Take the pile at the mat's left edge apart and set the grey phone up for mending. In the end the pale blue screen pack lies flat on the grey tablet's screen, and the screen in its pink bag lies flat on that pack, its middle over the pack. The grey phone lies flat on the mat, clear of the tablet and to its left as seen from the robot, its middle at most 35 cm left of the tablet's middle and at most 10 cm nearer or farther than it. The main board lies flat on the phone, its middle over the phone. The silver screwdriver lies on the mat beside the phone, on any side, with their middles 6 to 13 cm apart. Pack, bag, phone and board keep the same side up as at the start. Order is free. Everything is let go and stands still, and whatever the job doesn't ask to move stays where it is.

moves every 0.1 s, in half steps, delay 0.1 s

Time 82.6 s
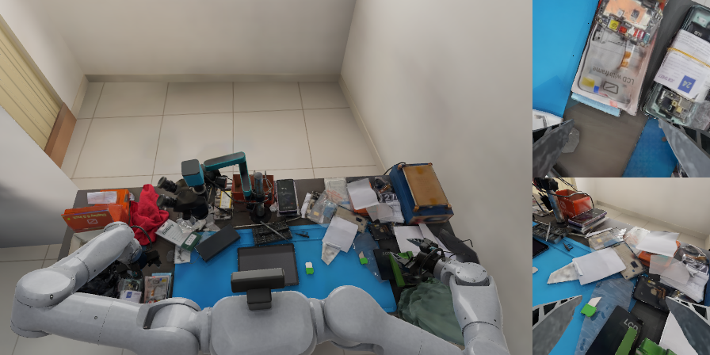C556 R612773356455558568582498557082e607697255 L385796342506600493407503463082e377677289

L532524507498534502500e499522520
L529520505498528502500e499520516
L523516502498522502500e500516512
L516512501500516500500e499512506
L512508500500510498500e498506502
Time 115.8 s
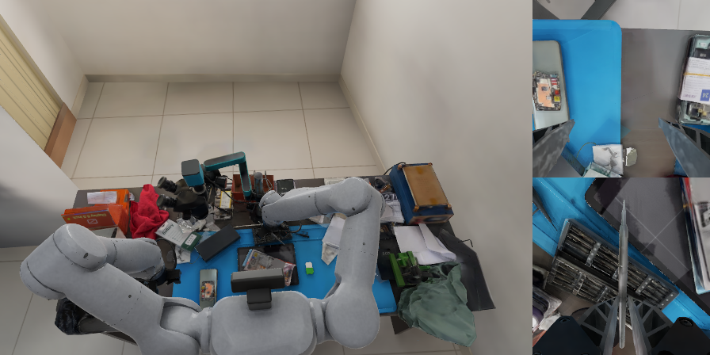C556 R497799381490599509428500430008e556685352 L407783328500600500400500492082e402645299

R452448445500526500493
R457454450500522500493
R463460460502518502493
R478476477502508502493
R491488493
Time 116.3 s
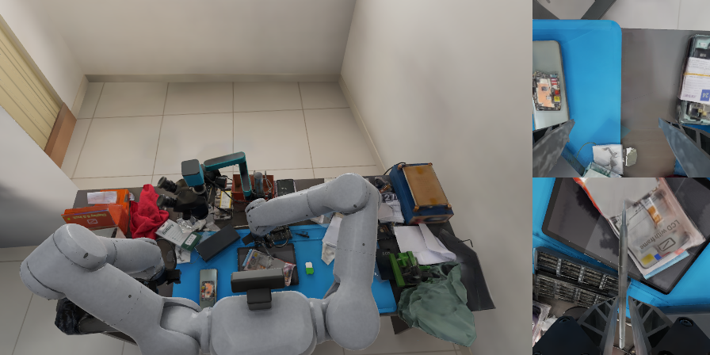C556 R487789369492599511415500447008e552678352 L407783328500600500400500492082e402645299

R498496500
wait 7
R493502497e494502501
R478510488500506502493e479506506
R455522473499514504493e459514509
R438536458499518504493e439524510
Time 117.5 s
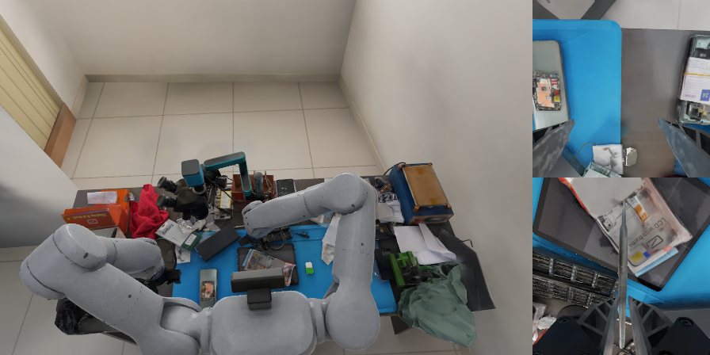C556 R484789367492599512413499450008e549678352 L407783328500600500400500492082e402645299

R427544441499520504493e422530509
R424548426499524504493e414536507
R428548413498526502493e409540499
R437548403498526498493e408542493
R446544400497524496493e411542487
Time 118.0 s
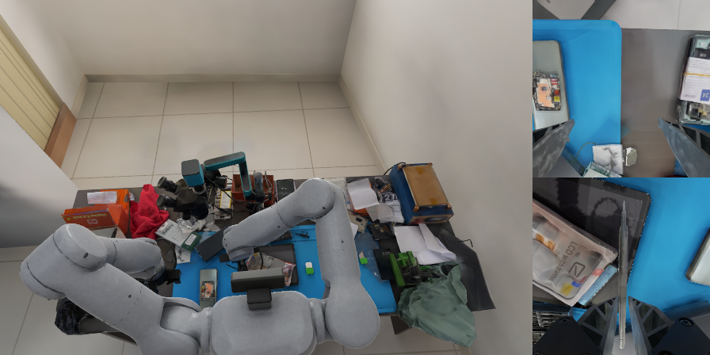C556 R466800349492599515403496475008e529686353 L407783328500600500400500492082e402645299

R457536402497522494493e418540484
R469528412497520494493e432534481
R478520431497514494493e448526482
R488514455499508496493e467516487
R495506481e487508494
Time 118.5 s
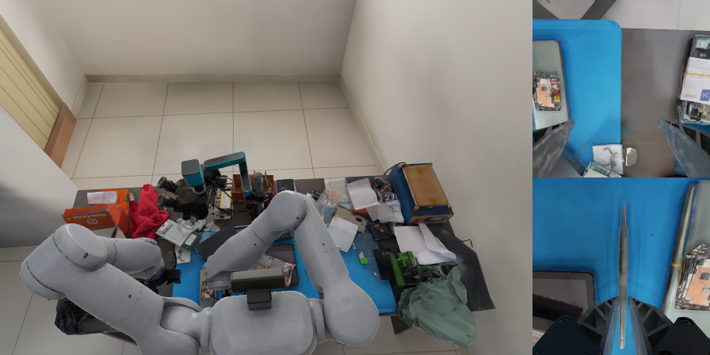C556 R459806332499599514400500491008e514693350 L407783328500600500400500492082e402645299

R499502494
hold
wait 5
R498508500
R496514501
R496518501
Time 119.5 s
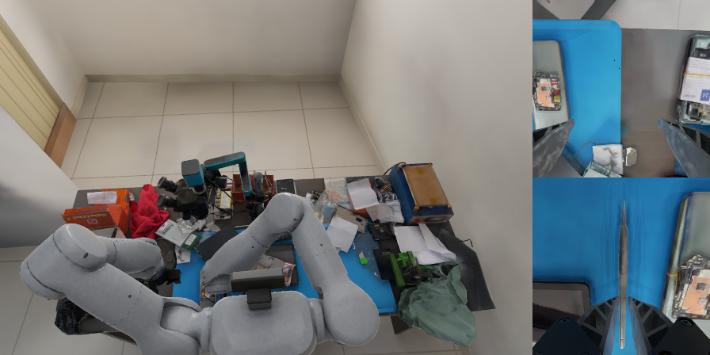C556 R458807330499599514400500492008e513695349 L407783328500600500400500492082e402645299

R498518500e507530503
R500516500e511532506
R502512498
R500508500
R498504502
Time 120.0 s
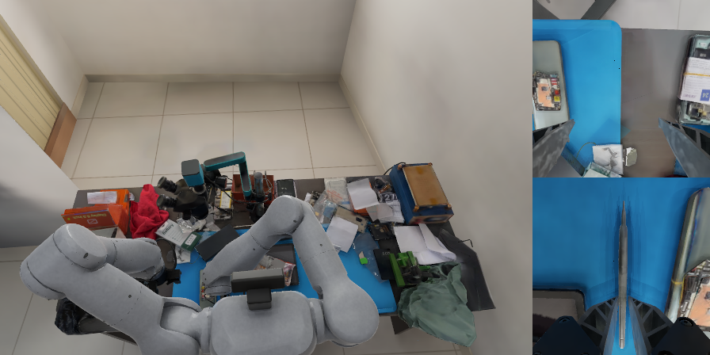C556 R458811330499599514400500492008e514700349 L407783328500600500400500492082e402645299

R498502502500500500515
R500502502500500500515e509512503
R500502502500500500512e509512503
hold
hold
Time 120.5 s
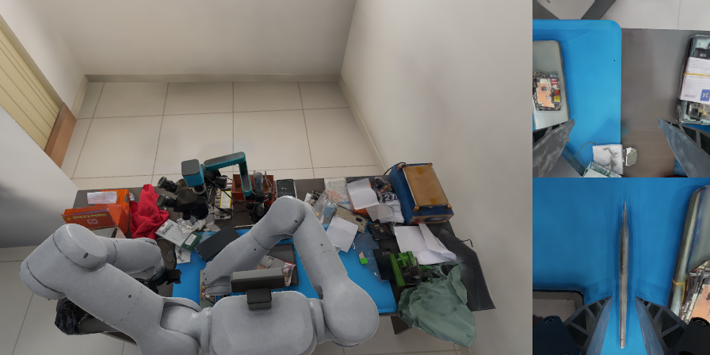C556 R458811330499599514400500492022e514701350 L407783328500600500400500492082e402645299

hold
hold
R500486500
R500472500
R506458501
